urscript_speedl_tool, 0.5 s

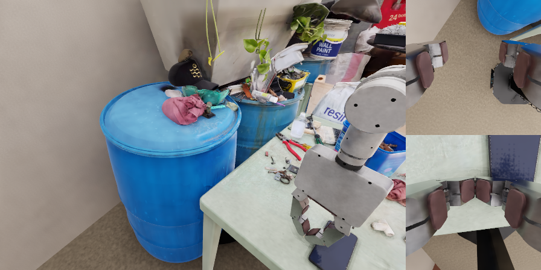R 299 556 301, 0 100 1, 56 1 -83, 12. L -511 307 213, 2 96 30, 100 -2 0, 102. Base. Camera 578, 0 56 83, 100 0 0

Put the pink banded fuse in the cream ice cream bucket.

speedl(in_tool([0.075, 0.072, -0.088, 0.01, 0.00, 0.49]), a=5) # right
rq_move(226) # right
speedl(in_tool([0.000, 0.000, 0.000, 0.00, 0.00, 0.00]), a=5) # left
rq_move(0) # left
set_base([0.000, 0.000, -0.009])
